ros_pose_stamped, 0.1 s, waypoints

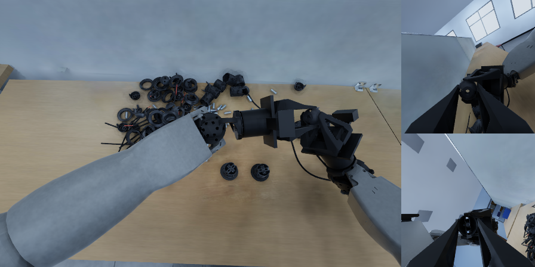R 453 -94 242, 39 68 62, 38 49 -78, 35. L 453 -88 244, 15 -99 7, -85 -17 -49, 36. Base. Head 0 62. Camera 247 121 573, 42 4 -91, 8 -100 -1
right_pose: {position: {x: 0.4528, y: -0.0939, z: 0.2415}, orientation: {x: -0.425, y: 0.092, z: -0.268, w: 0.860}}
right_gripper: {position: 0.0352}
left_pose: {position: {x: 0.4529, y: -0.0877, z: 0.2436}, orientation: {x: 0.386, y: -0.560, z: 0.660, w: 0.319}}
left_gripper: {position: 0.0355}
base: {forward: 0.0000, left: 0.0000, turn_left: 0.000}
head: {pan: 0.000, tilt: 1.089}

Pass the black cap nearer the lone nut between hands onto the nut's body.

right_pose: {position: {x: 0.4529, y: -0.0945, z: 0.2429}, orientation: {x: -0.425, y: 0.094, z: -0.267, w: 0.860}}
right_gripper: {position: 0.0500}
left_pose: {position: {x: 0.4532, y: -0.0876, z: 0.2440}, orientation: {x: 0.389, y: -0.558, z: 0.659, w: 0.320}}
left_gripper: {position: 0.0221}
base: {forward: -0.0001, left: 0.0000, turn_left: -0.001}
head: {pan: 0.000, tilt: 1.090}
